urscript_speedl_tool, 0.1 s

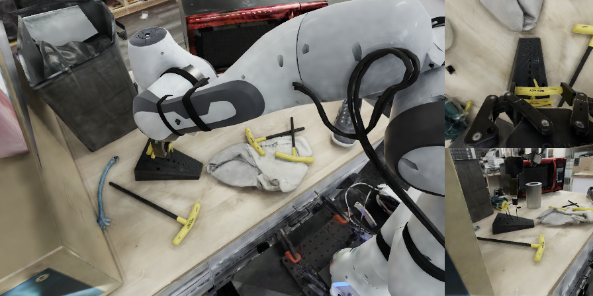R -145 631 433, -2 100 -1, -24 -1 -97, 79. Camera 760, 0 83 56, 100 0 0

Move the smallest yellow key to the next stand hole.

speedl(in_tool([0.000, 0.000, 0.000, 0.00, 0.00, 0.00]), a=5)
rq_move(143)
